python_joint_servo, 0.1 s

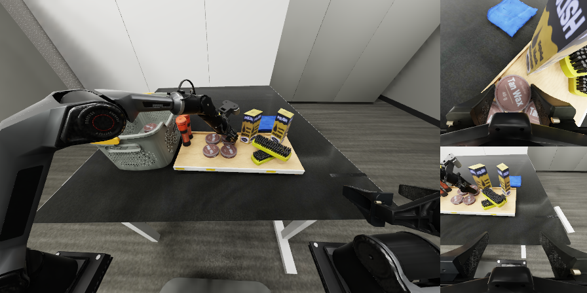R joints 4 -4 -28 -4 72 1, 90 -338 202, 78 -2 -63, -2 -100 1, 106. L joints -36 135 -109 -14 33 23, 440 -82 78, 34 -48 -81, -80 -59 1, 71. Camera -22 -24 439, 73 -2 -68, -4 -100 -1
right.servo_j([0.079, -0.076, -0.484, -0.063, 1.258, 0.022])
right.gripper.move(0.106)
left.servo_j([-0.622, 2.352, -1.901, -0.237, 0.584, 0.402])
left.gripper.move(0.071)

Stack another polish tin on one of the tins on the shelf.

left.servo_j([-0.622, 2.351, -1.895, -0.238, 0.574, 0.406])
left.gripper.move(0.036)
